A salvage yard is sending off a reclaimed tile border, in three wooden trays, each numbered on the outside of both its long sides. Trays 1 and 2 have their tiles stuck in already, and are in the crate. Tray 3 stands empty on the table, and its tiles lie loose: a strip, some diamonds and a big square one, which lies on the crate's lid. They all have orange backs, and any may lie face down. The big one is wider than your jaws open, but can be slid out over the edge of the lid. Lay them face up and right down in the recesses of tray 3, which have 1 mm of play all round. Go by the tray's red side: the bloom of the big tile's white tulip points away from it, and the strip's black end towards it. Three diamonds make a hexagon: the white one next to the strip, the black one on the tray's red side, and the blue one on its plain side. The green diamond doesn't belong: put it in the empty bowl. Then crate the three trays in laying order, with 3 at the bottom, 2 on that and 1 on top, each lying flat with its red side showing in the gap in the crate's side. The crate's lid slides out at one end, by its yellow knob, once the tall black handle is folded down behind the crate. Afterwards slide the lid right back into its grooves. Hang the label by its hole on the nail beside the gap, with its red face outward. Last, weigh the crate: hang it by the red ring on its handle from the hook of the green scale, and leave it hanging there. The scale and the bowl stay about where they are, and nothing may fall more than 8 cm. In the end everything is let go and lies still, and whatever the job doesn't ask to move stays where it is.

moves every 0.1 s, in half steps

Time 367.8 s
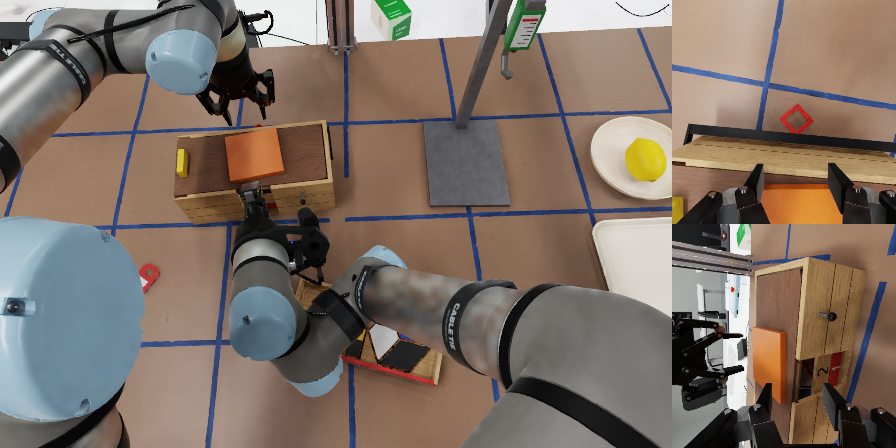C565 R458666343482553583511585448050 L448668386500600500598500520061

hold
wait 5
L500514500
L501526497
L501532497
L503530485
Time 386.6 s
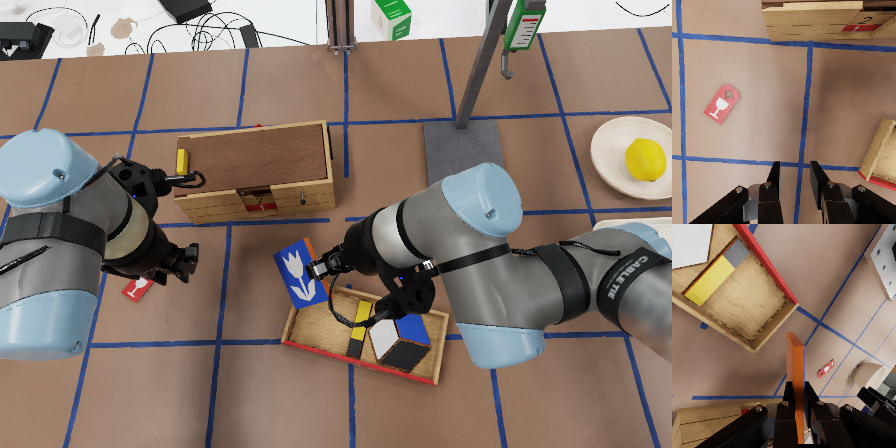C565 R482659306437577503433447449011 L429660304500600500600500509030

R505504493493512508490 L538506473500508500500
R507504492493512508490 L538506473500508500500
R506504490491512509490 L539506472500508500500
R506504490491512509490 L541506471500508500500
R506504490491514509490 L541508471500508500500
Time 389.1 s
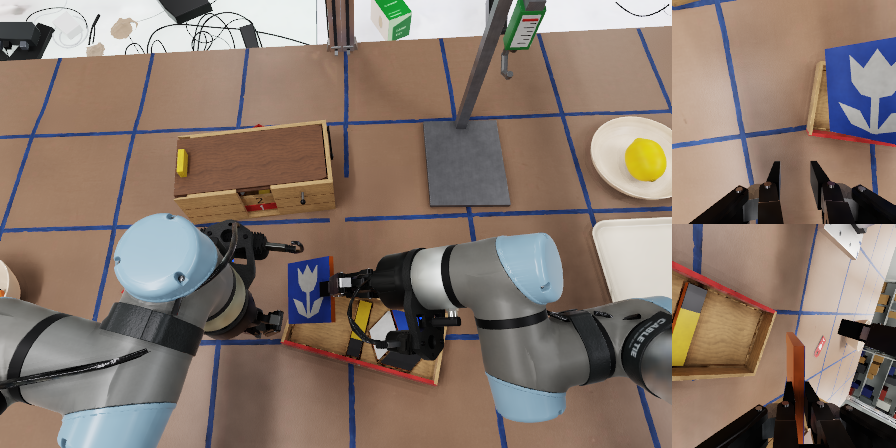C565 R487662299423563511436425483011 L459665284500600500599500488030

R507506492493512508490 L538508473500508500500
R506506490491512509490 L539508472500508500500
R506506490491512509490 L539508472500508500500
R506506490491512509490 L541508471500508500500
R506508490490514508490 L541508471500508500500
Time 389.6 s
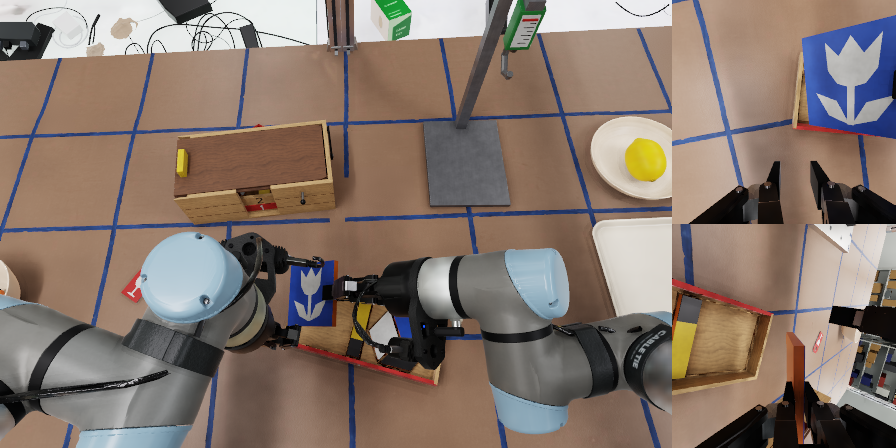C565 R488663298422561514438422490011 L464666281500600500599500484030

R505506493492512507490 L536508474500508500500
R505508493492512507490 L536508474500508500500
R505508493493512508490 L536508474501508502500
R505508493491512509490 L538508473501508502500
R506510490491512509490 L539508472501508502500
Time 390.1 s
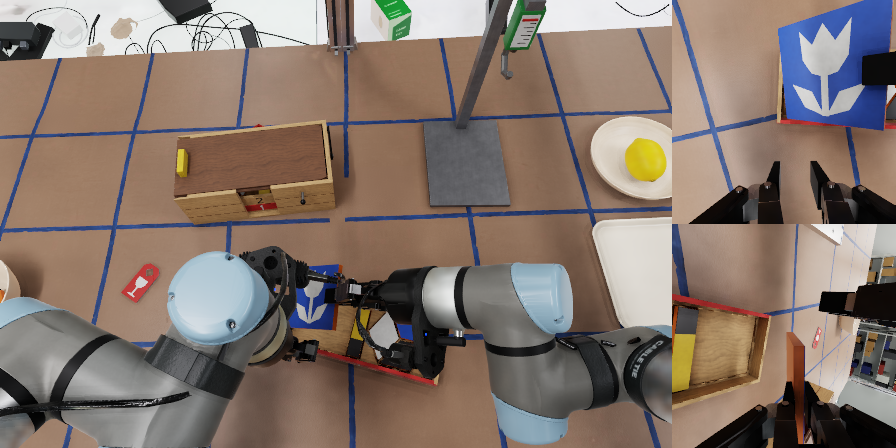C565 R488664297420558517441419497011 L470667276500600500598500479030

R506510490491512509490 L540508473500508500500
R506510490491512509490 L540508473500508500500
R507510492493512508490 L540508473500508500500
R505510493493510508490 L538506474500508500500
R507518492491512509490 L529504482
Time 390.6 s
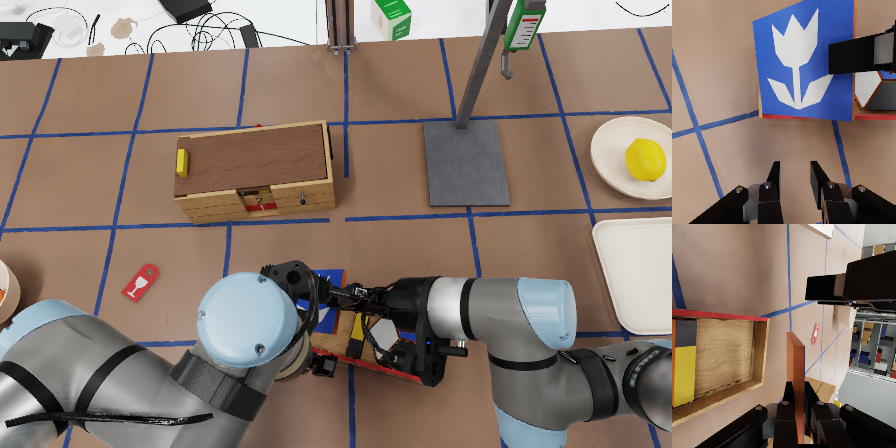C565 R489666296419555519445417504011 L476668272500600500597500475030

R506528490491514509490 L518502488
R508534489490514510490 L511502494
R506540490490512508490 L505502497
R505540493494508506490
R503540494496506505490
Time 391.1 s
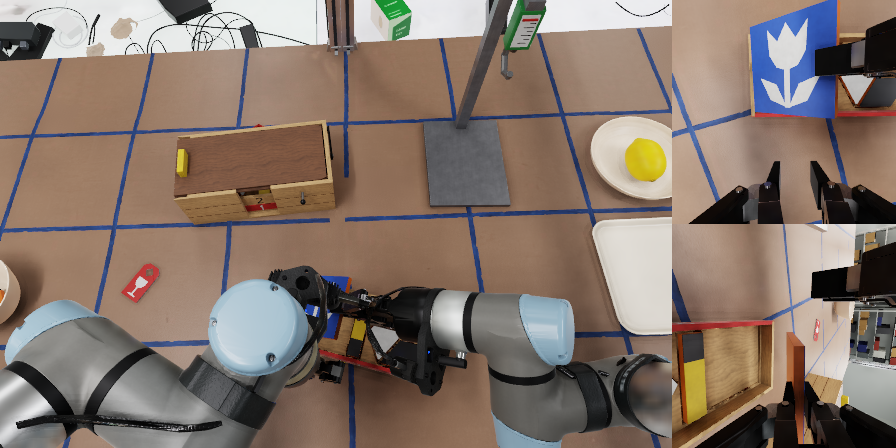C565 R490671294418552522449415511011 L478668271500600500597500474030

R503538496
R501536497
R501532497
R499530498
R500526500
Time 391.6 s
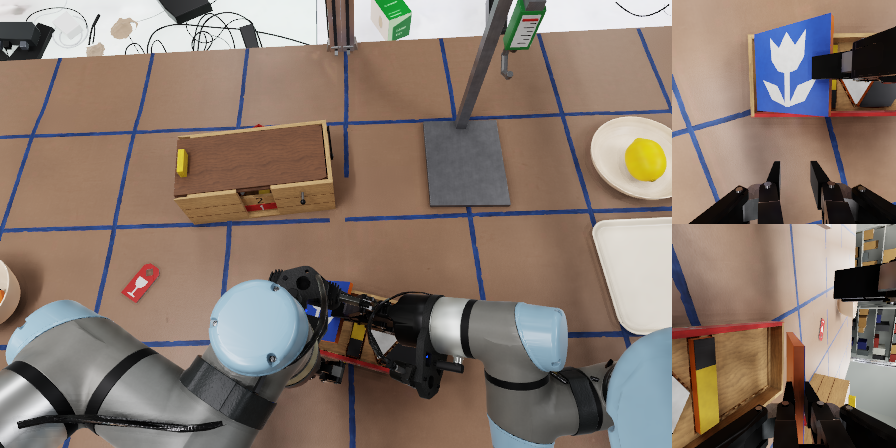C565 R490676294418552523450414512011 L478668271500600500597500474030

R500524500
R500522500
R500520500
R500518500
R500516500
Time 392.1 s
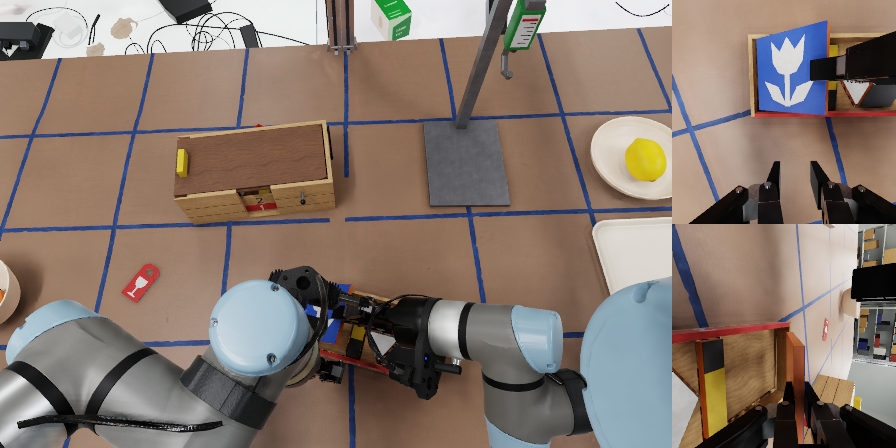C565 R490679294418552523450414512011 L478668271500600500597500474030

R500514500
R500512500
R500512500
R500510500
R501510502
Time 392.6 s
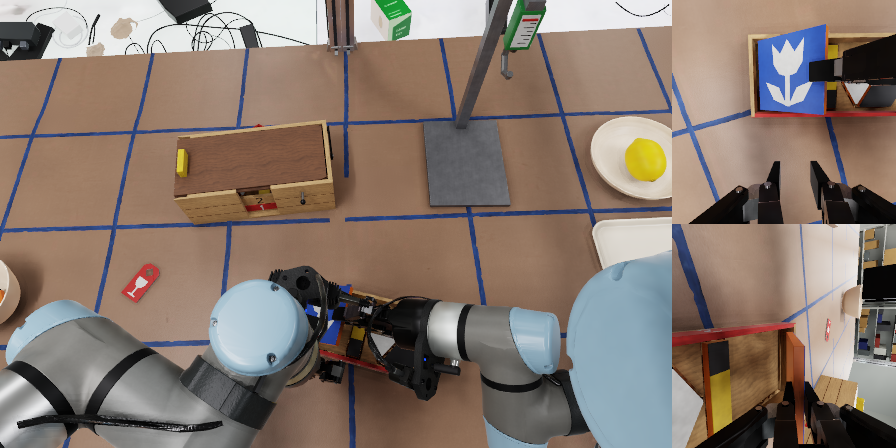C565 R490681294418552523450414512011 L478668271500600500597500474030

R501510502
R499510503
R498508501
R498508501
R500508500
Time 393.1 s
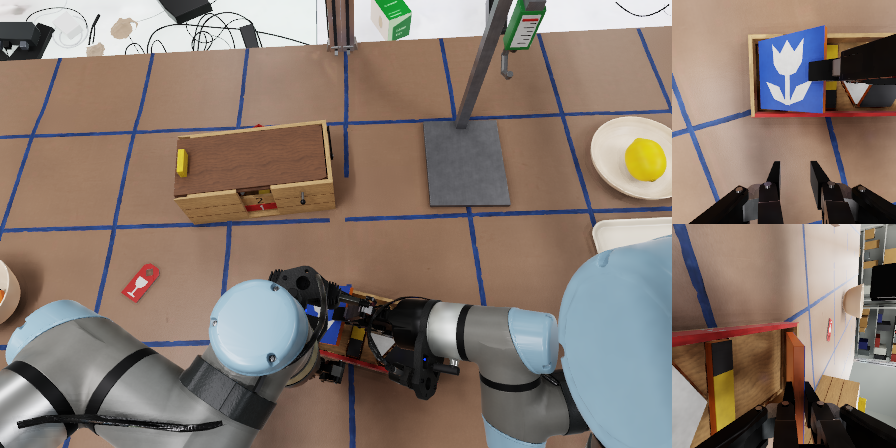C565 R491682294418552523450414512011 L478668271500600500597500474030

R500508500
R500510500
R500510500
R500508500
R500504500
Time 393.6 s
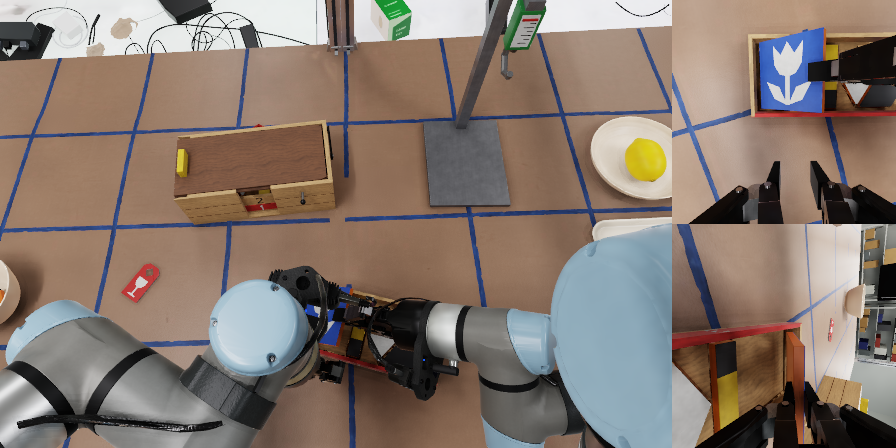C565 R491683294418552523450414512011 L478668271500600500597500474030

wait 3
R498502501
R496502502499500498490
R494502501
R492502502
R491502500498500496490
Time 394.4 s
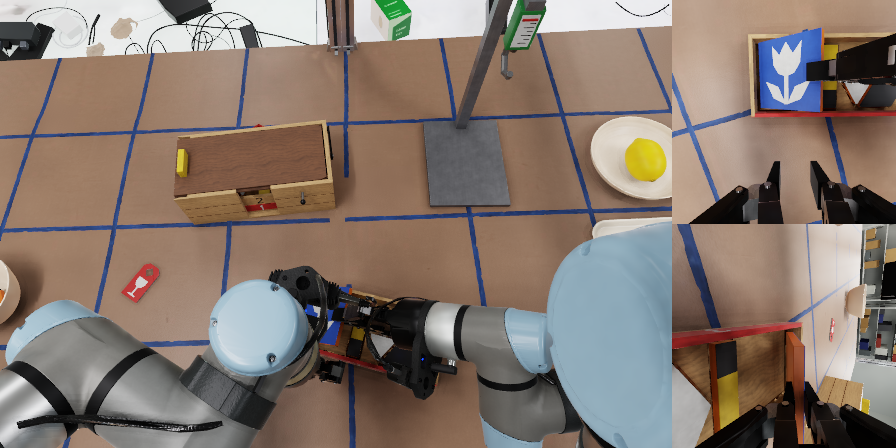C565 R490684294418552523449415513011 L478668271500600500597500474030

R491502500
R491502500497500495490
R493502499
R493502499
R496502500
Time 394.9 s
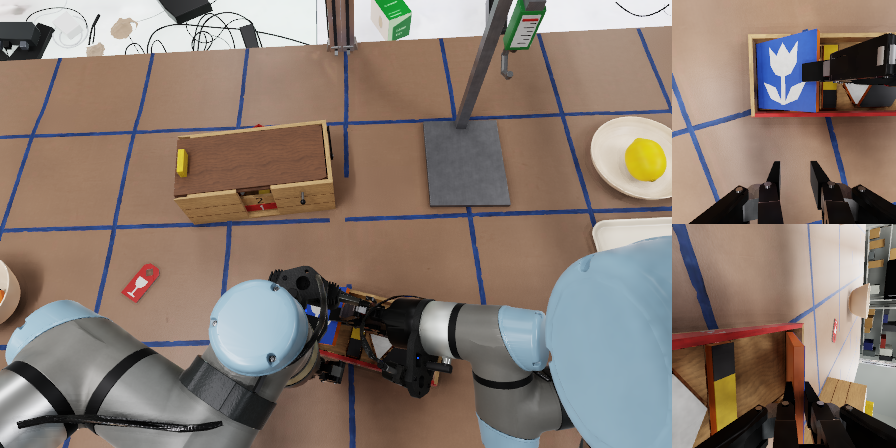C565 R489684294419554522448416513011 L478668271500600500597500474030

R496500500
hold
hold
hold
hold
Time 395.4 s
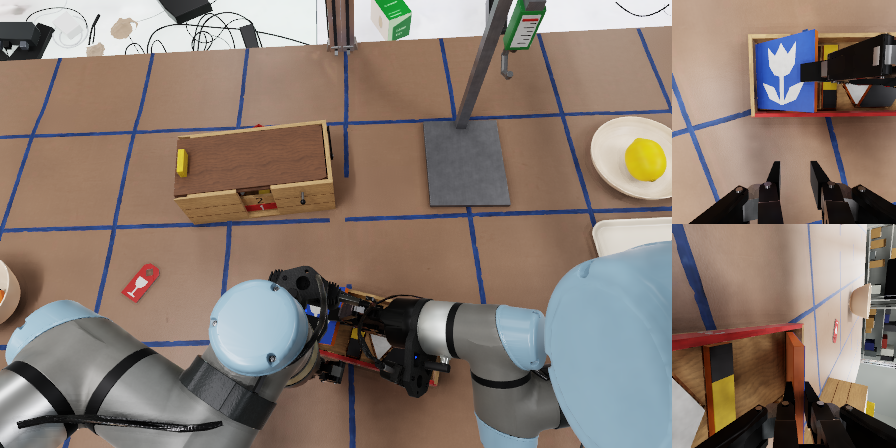C565 R488684294419554522447416514011 L478668271500600500597500474030

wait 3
R502502499
R502506499
R502506499
R502508499
R501510497
R501510497
R501508497
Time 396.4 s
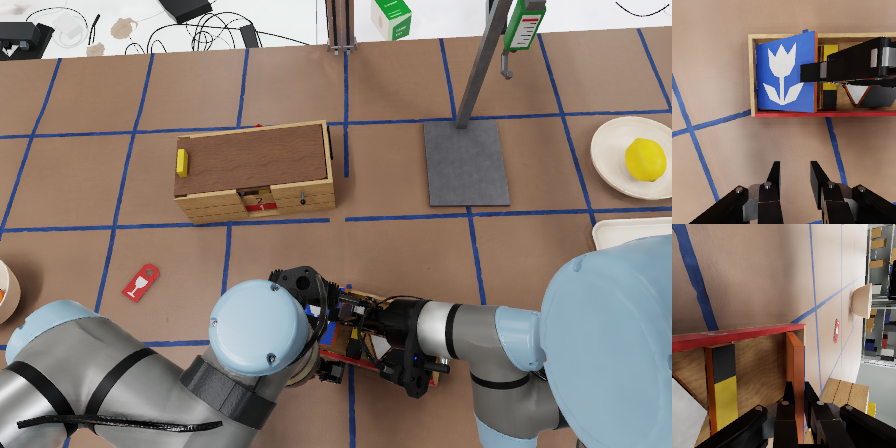C565 R488685294419554522447416514011 L478668271500600500597500474030

R500506500
hold
hold
hold
hold
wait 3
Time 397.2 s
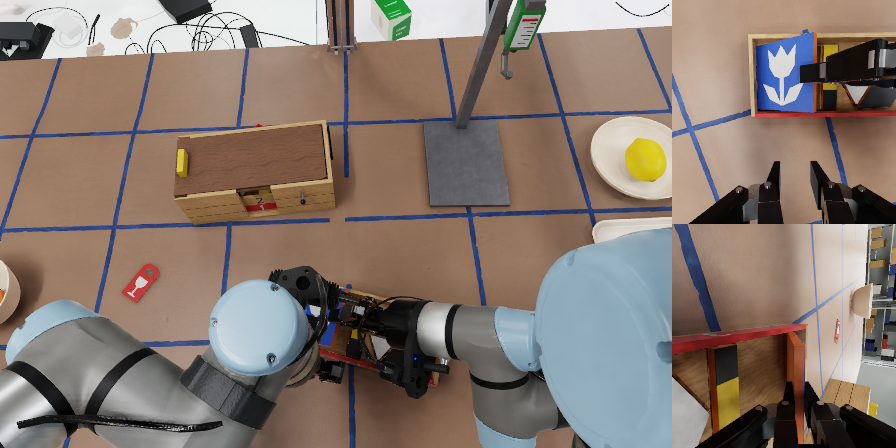C565 R488686294419554522447416514011 L478668271500600500597500474030

R500500500500500500518
R500500500500500500518
R500500500500500500518
R500500500500500500518
R500500500500500500512
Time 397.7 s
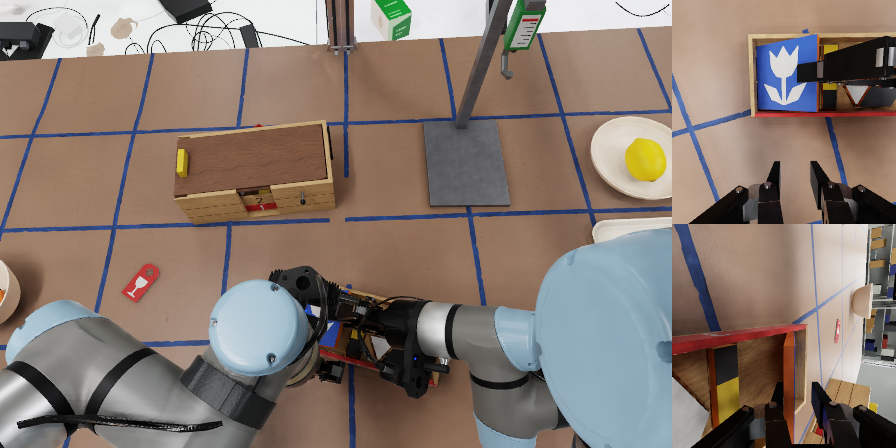C565 R488686294419554522447416514029 L478668271500600500597500474030

hold
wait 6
R502504499
R504508498
R506510499
R506510499
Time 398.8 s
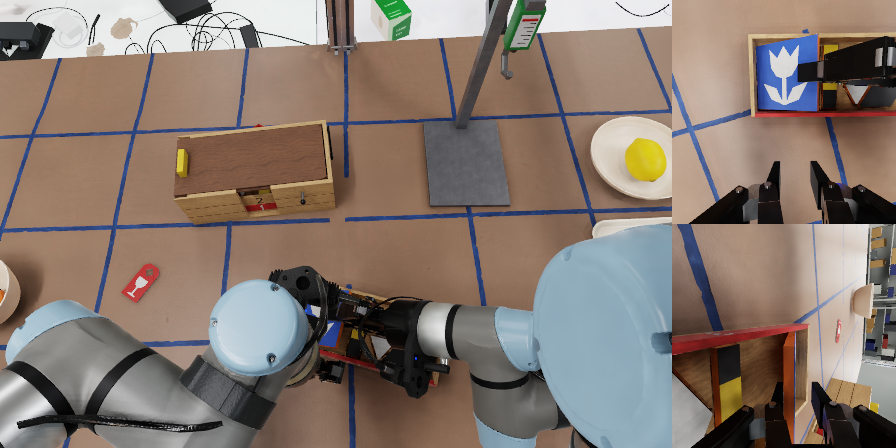C565 R489687294419554522447416514029 L478668271500600500597500474030

R507510496
R505510497
R505510497
R505510497
R505510497
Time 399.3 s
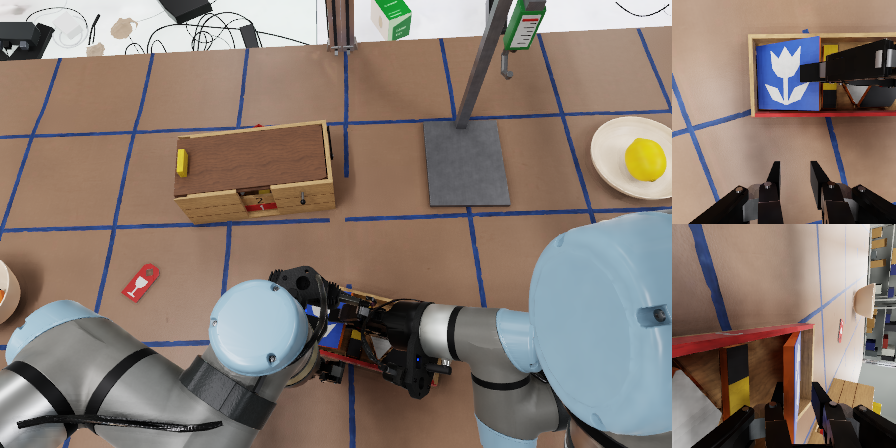C565 R490688294419554522447416514029 L478668271500600500597500474030

R504508498
R504508498
R504508498
R504506498
R504506498
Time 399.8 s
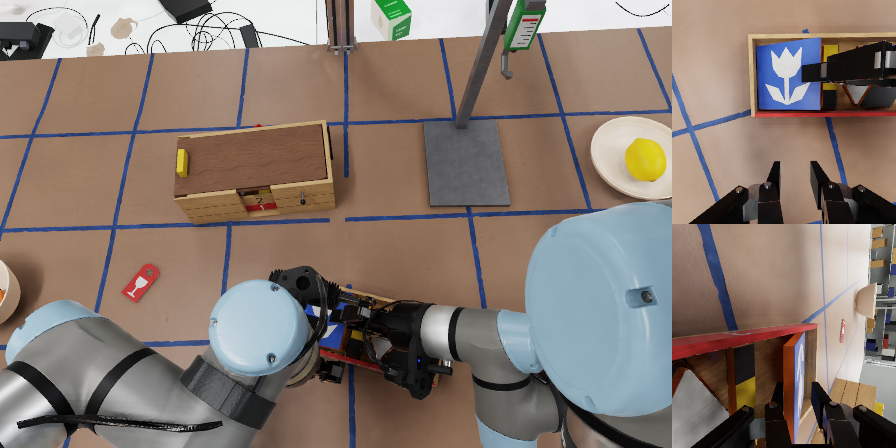C565 R490689294419554522447416514029 L478668271500600500597500474030

R504506498
R504506498
R504506498
R504508498
R504508498
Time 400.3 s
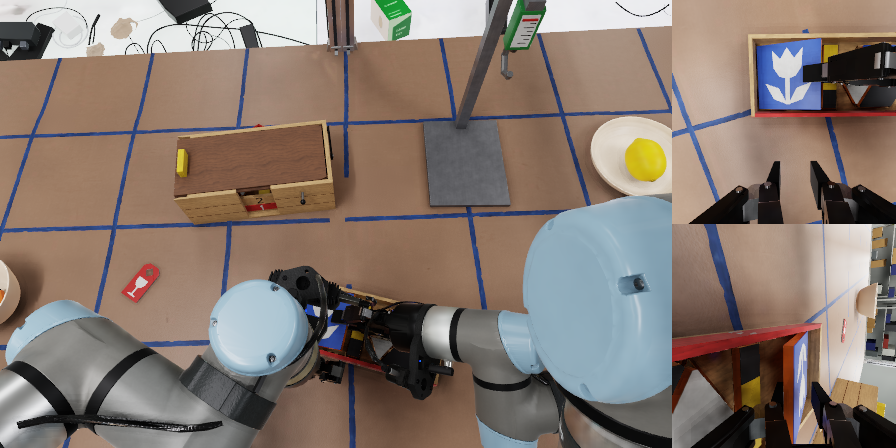C565 R491691294419554522447416514029 L478668271500600500597500474030

R504506498
R501504497
hold
hold
hold
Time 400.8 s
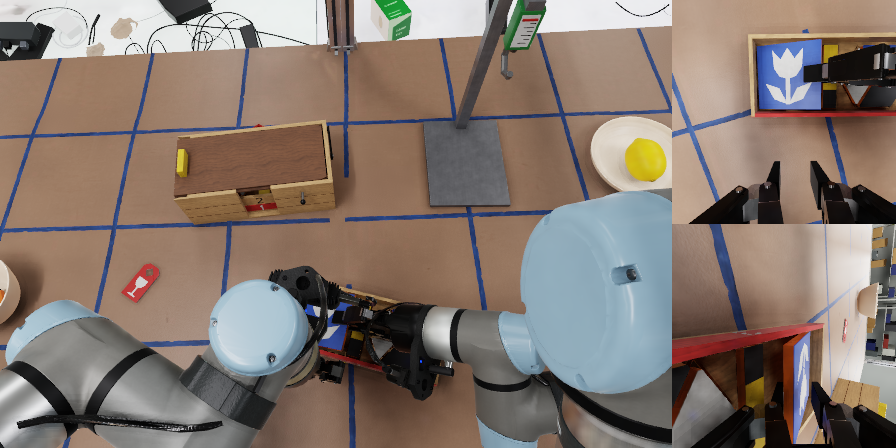C565 R491691294419554522447416514029 L478668271500600500597500474030

hold
R497500499
R495500498
R495500498
hold
R503496501
R511492499
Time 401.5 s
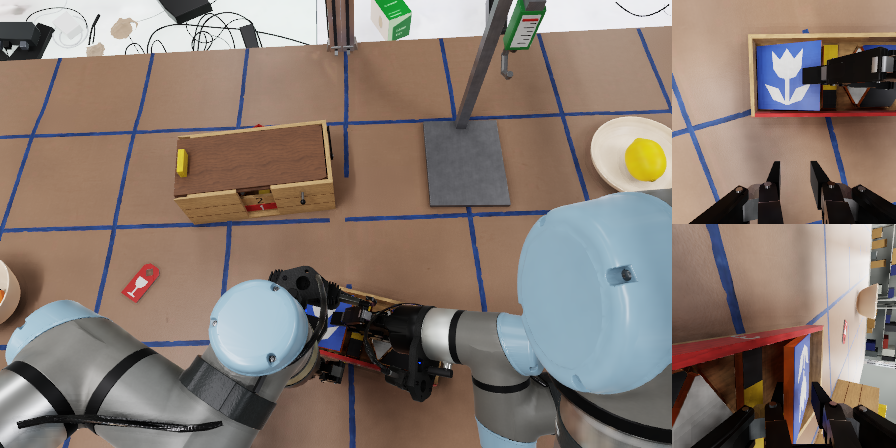C565 R491691293419554522447416514029 L478668271500600500597500474030

R515490499
R520486496
R523480496
R525474496
R523468496
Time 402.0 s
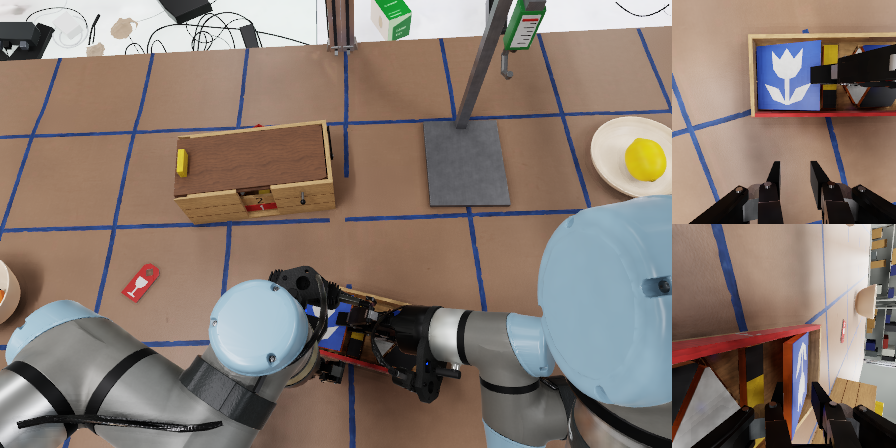C565 R493689293419554522447416514029 L478668271500600500597500474030

R522462495
R520458496
R519458497
R514466497
R509478500
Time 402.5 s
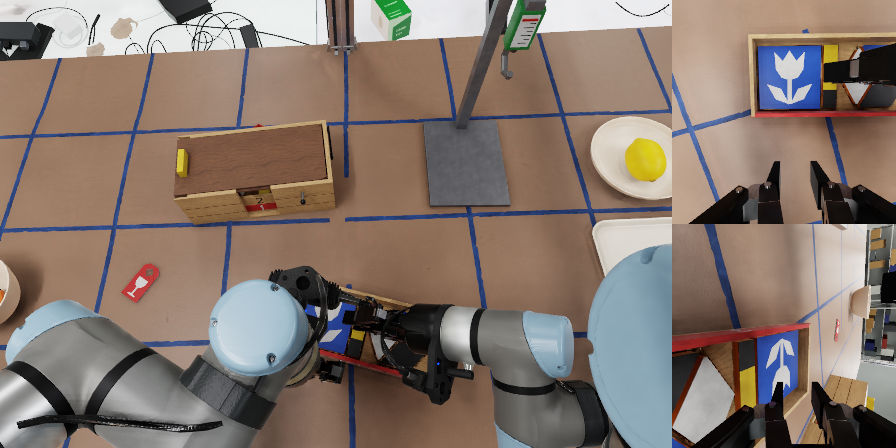C565 R496683292419554522447416514029 L478668271500600500597500474030

R506486499
R503492501
R503496501
hold
hold
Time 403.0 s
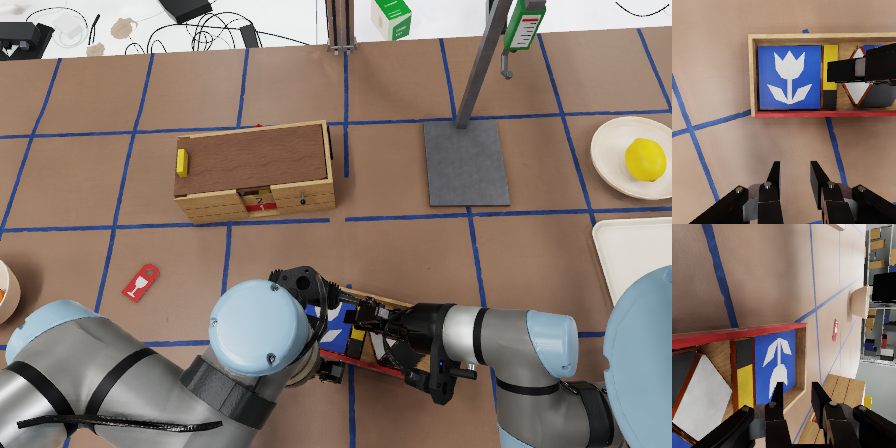C565 R496682292419554522447416514029 L478668271500600500597500474030

hold
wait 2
R498492501497500499500 L492498511502498499500
R499486503 L485496519504498500500
R497478504497502499500 L480494529506496499500
R498474505 L476492536507496501500
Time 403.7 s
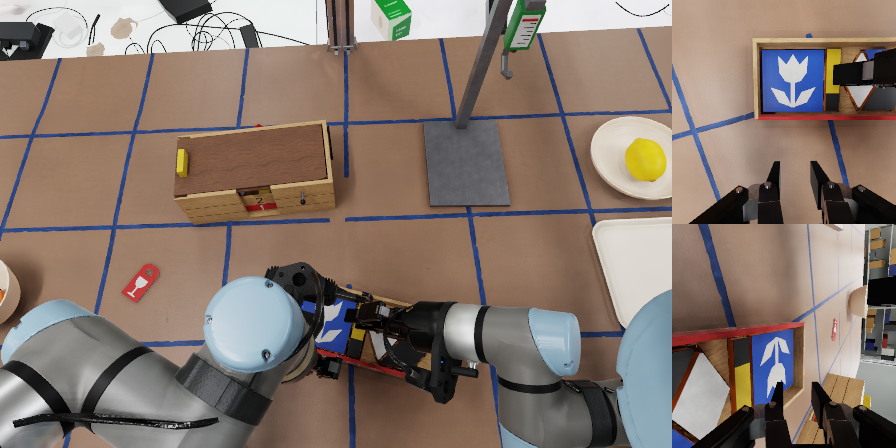C565 R497681292419555522447416515029 L477668273500600501597500475030

R498470505498504496500 L474492539509496500500
R498470505 L472492540509496500500
R497468506 L473492542509496500500
R498472505498504496500 L474492537509496500500
R497476511495506496500 L474492537509496500500
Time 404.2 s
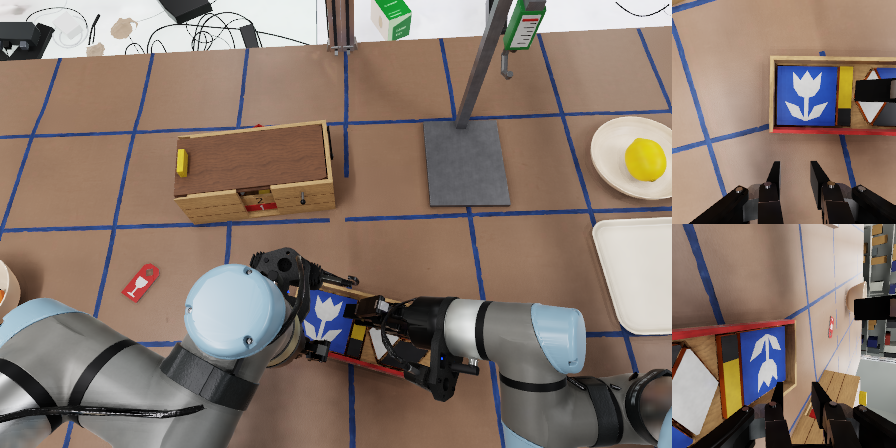C565 R497676293420556523446417516029 L473667279500600506597501477030

R496482514493508495500 L474492537509496500500
R494484519492510493500 L474492539509496500500
R494486522492512493500 L472492540509496500500
R495488523492512493500 L473492542509494500500
R495488523492514493500 L471492543509494500500
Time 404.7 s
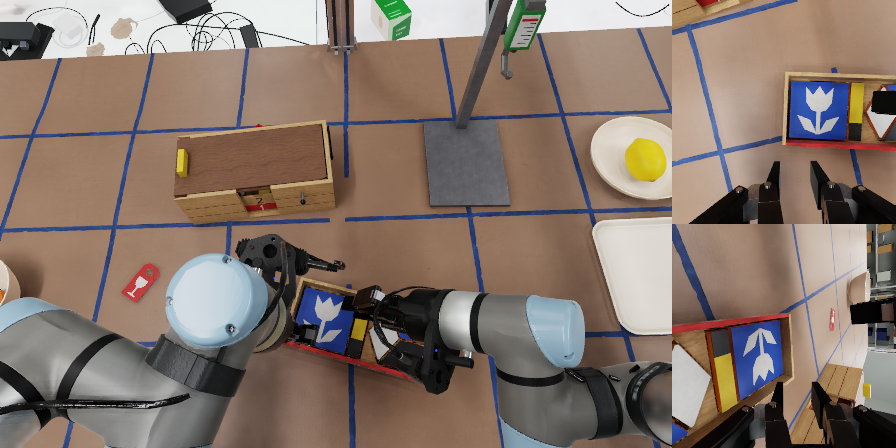C565 R496674296423559524445420522029 L469666285500599510598502479030

R493488524491514491500 L471492543509494500500
R494488522492512493500 L474494537508496498500
R494490522492512493500 L474494537509496500500
R494490522492512493500 L474494537509496500500
R495492523492512493500 L474494539509496500500
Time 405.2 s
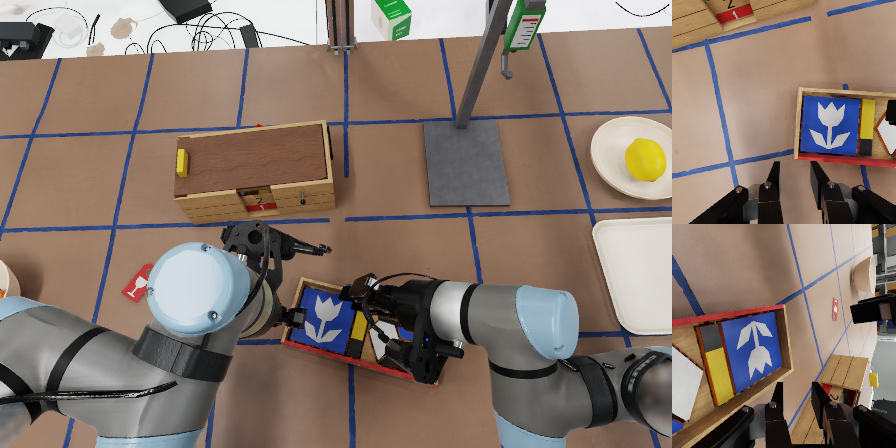C565 R495672299427563527444423529029 L466665291500599515598502482030

R495492523491512491500 L472492540509496500500
R495492523491512491500 L472492540509496500500
R495490523491512491500 L470492541509496500500
R495490523492512493500 L470494541509496500500
R495492521492510493500 L474494537509496500500
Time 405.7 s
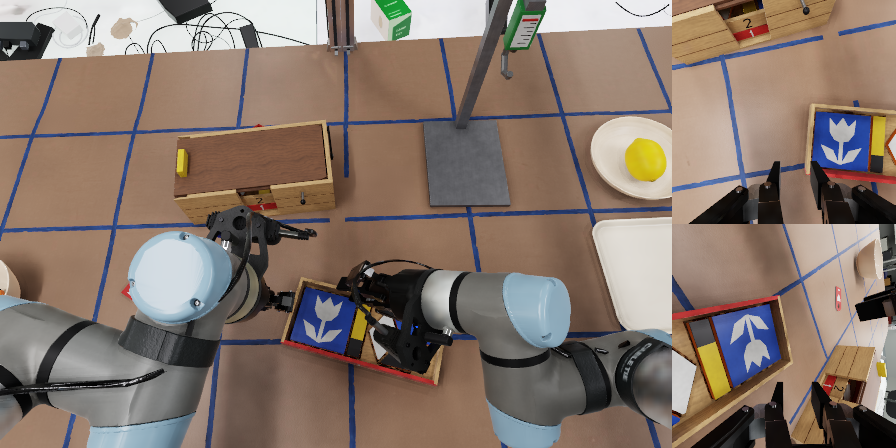C565 R495671302432568528443427537029 L461663297500598520599503484030

R494492519492510493500 L474494537508496498500
R494492519492512493500 L474494537508496498500
R495492521492512493500 L474494539509496500500
R494492522492512493500 L474494539509496500500
R495492523492512493500 L472494540509496500500
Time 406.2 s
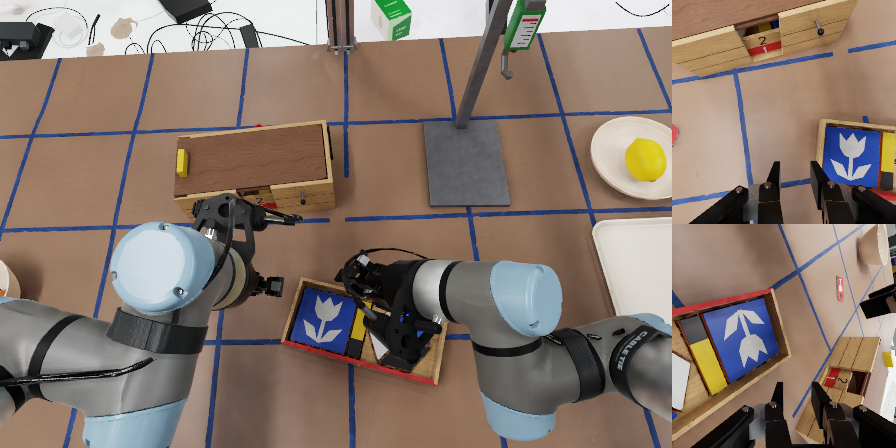C565 R494670305436571529442431543029 L458662303501597524599503486030

R495492523492512493500 L472494540509496500500
R495490523492512493500 L470494541509494500500
R494492519492512493500 L474496537509496500500
R494492519492512493500 L474496537509496500500
R494492519492512493500 L474494537509496500500
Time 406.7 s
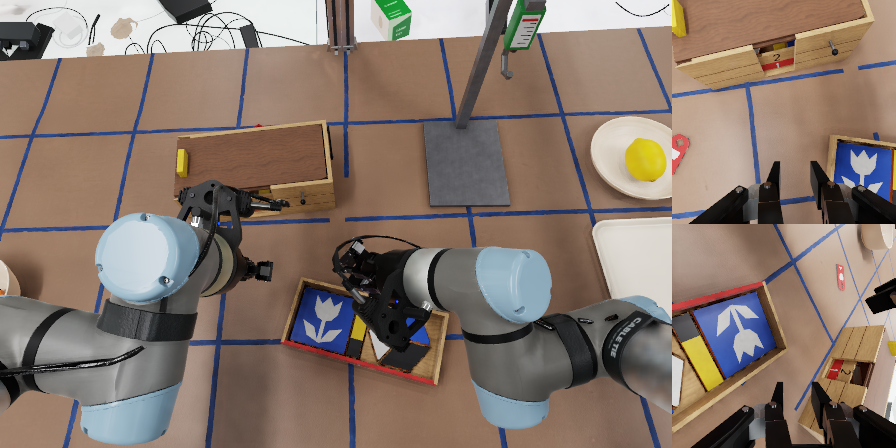C565 R494669309440575529443435550029 L454661309500596529599503488030

R494492522492512493500 L474494539509496500500
R494490522492512493500 L472494540509496500500
R495490523491512491500 L472494540509496500500
R495490523491512491500 L473494542508494498500
R495490523491512491500 L473492542508494498500
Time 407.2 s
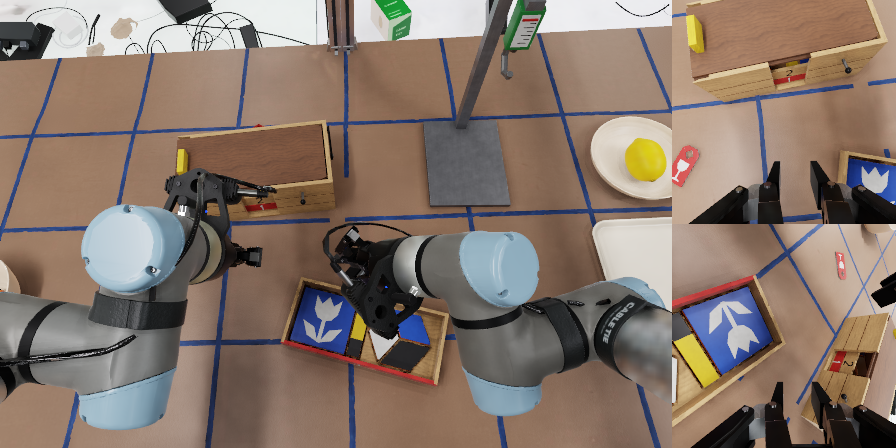C565 R493668311445578529444439556029 L450660314500595533599504491030

R494492522492510493500 L475492538508496498500
R493492520492510493500 L475492538509496500500
R493492520492512493500 L475492538509496500500
R494492522492512493500 L474492539509496500500
R494492522492512493500 L473492542509496500500
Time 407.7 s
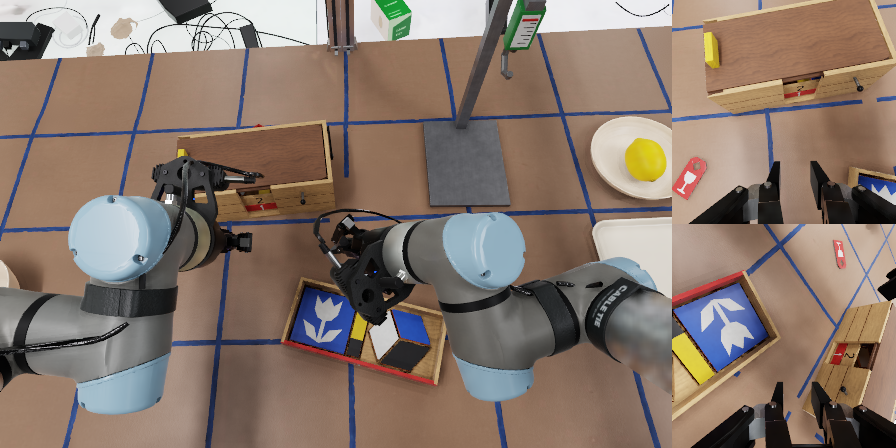C565 R492666315450581529445444562029 L446659320499593537600503493030

R494494522492512493500 L471492543509496500500
R494494522492512493500 L471492543509496500500
R494494522491512491500 L471492543509496500500
R494494519492512493500 L475494538509496500500
R494494519492512493500 L475492538508496498500
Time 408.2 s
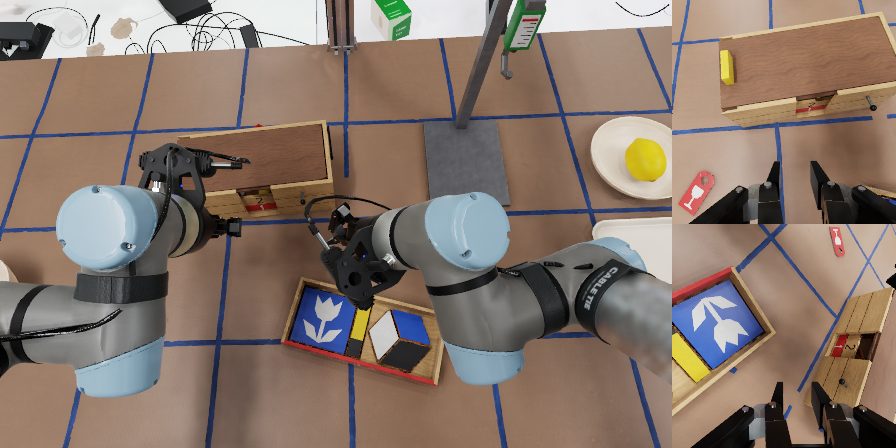C565 R492665318454584528447448567029 L442658326499591541600503495030

R495494521492512493500 L475492538508496498500
R495494521492512493500 L474492539509496500500
R494492522491512491500 L473492542509496500500
R494492522491512491500 L473492542509494500500
R494492522491512491500 L473492542509494500500
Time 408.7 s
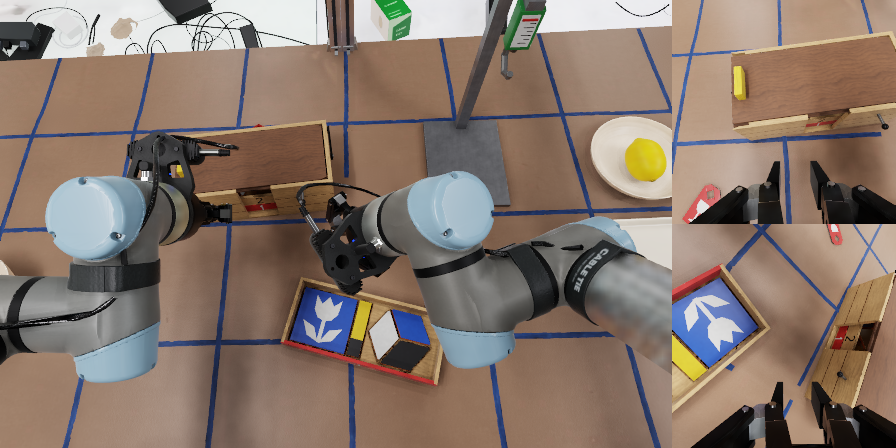C565 R491664321459587527449454573029 L438657332498589545600503498030

R494492522491512491500 L473492542509494500500
R494494519492510493500 L475492538509496500500
R494494519492512493500 L475492538509496500500
R494494519492512493500 L474492539509496500500
R494494522492512493500 L474492539509496500500
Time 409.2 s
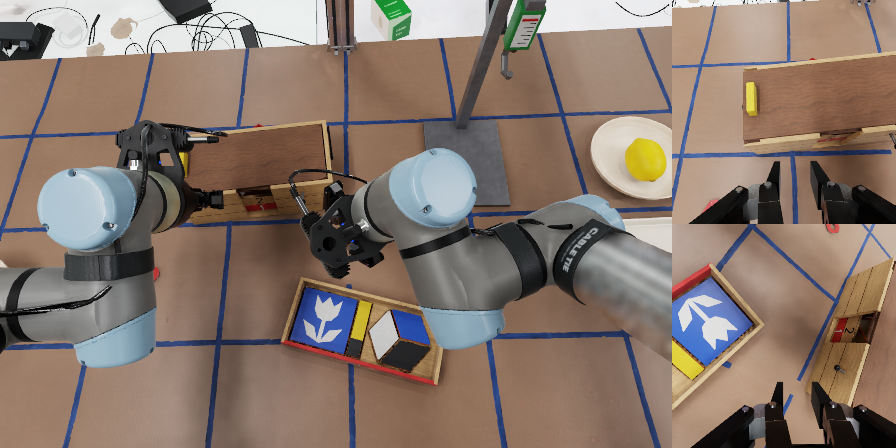C565 R491663324464590525452459578029 L434656338497587549600503501030

R494494522492512493500 L473492542509496500500
R494494522492512493500 L473492542508496498500
R494494522491512491500 L471492543508496498500
R494492522491512491500 L471492543509496500500
R493494520492512493500 L475494538509496500500
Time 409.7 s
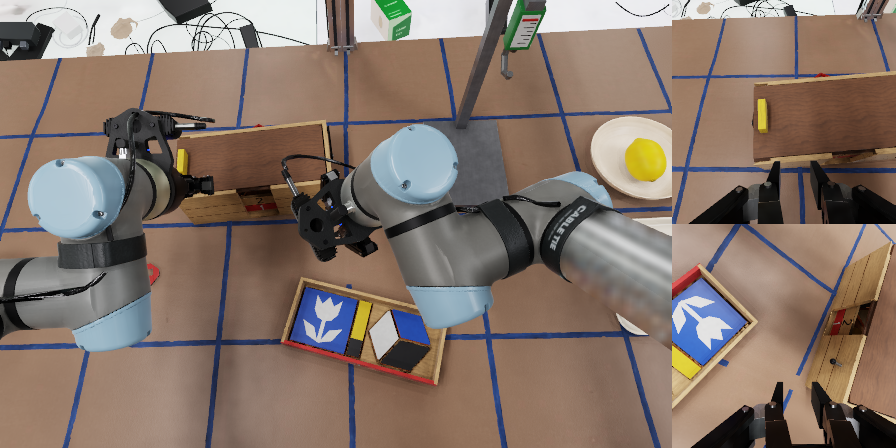C565 R490662327469592523456465583029 L430654344497585553600502503030

R493494520492512493500 L475494538509496500500
R493494520492512493500 L475494538509496500500
R494494522492512493500 L474492539509496500500
R495494521492512493500 L472492540509496500500
R495494521492512493500 L471492543509496500500
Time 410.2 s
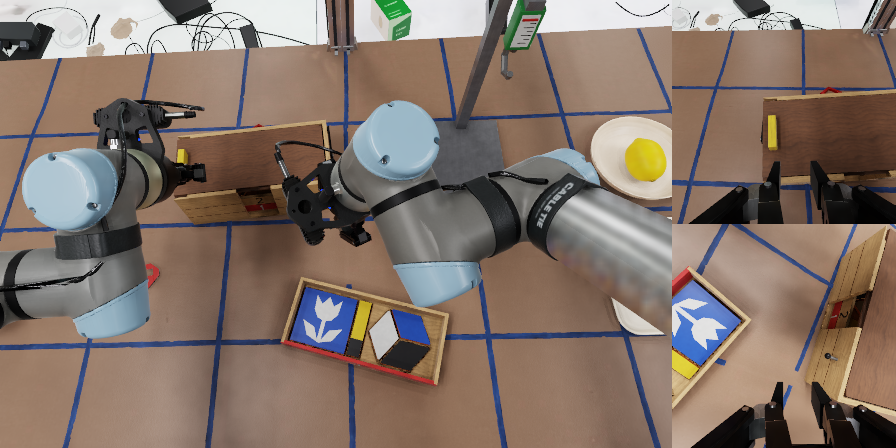C565 R489661330474594521460470587029 L427653350496582557600502505030

R495494521492512493500 L471492543509496500500
R494494522492512493500 L471492543511496499500
R493494520492510493500 L473492542511496499500
R493492524491512491500 L474502539508496498500
R492490527490514490500 L475510538508496498500
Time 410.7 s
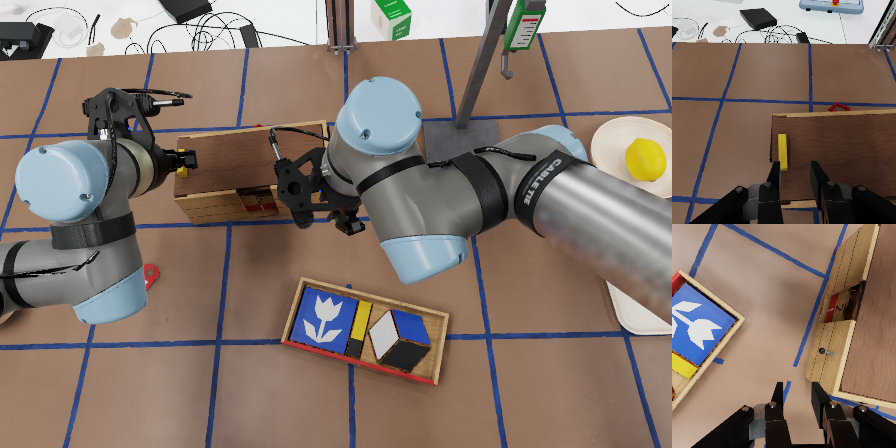C565 R489660334479596518464475590029 L423652356495579561600501507030

R491490530487518489500 L476518536508496498500
R490488533486518487500 L478522535508496498500
R491490530487518489500 L479524532506496499500
R492490532487518489500 L484518525504496500500
R491490530487518489500 L489514517
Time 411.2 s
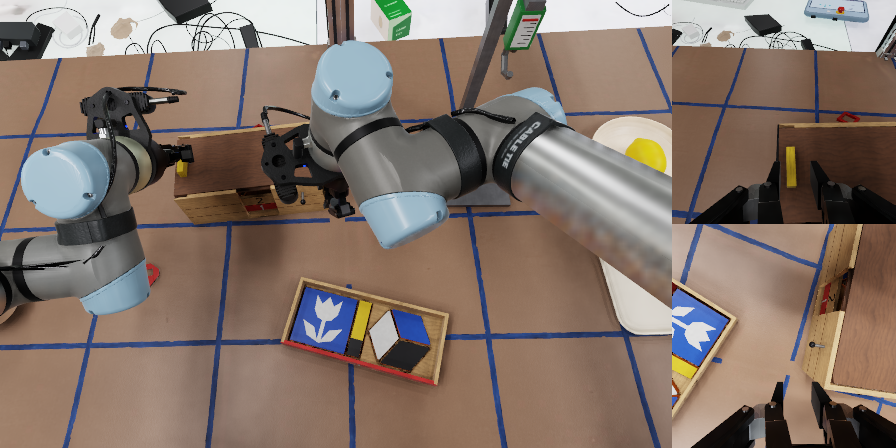C565 R488658338486598513471483594029 L420655360494577563600500509030

R491490530487516489500 L492508511
R491492525490514490500 L496504505
R493492524491514491500 L496502502
R494494522491512491500
R493494520492512493500
